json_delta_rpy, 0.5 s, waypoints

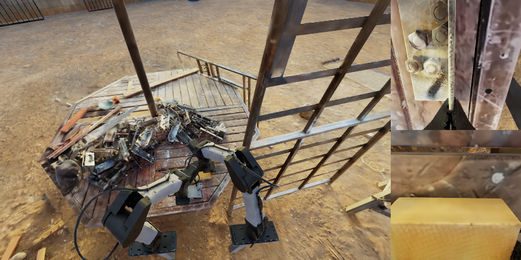R 312 -31 27, 0 0 -100, 4 -100 0, 85. L 174 88 33, 2 1 -100, -100 -6 -2, 3. Camera -121 32 884, 67 -4 -74, -8 -100 -2

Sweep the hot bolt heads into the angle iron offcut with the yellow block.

{"right": {"position": {"x": 1.0, "y": -0.7, "z": 2.0}, "rotation": {"roll": -0.3, "pitch": 0.1, "yaw": 0.2}, "grip": 1.00}, "left": {"position": {"x": -0.5, "y": -1.1, "z": 1.4}, "rotation": {"roll": -0.3, "pitch": 1.9, "yaw": 0.2}, "grip": 0.35}}
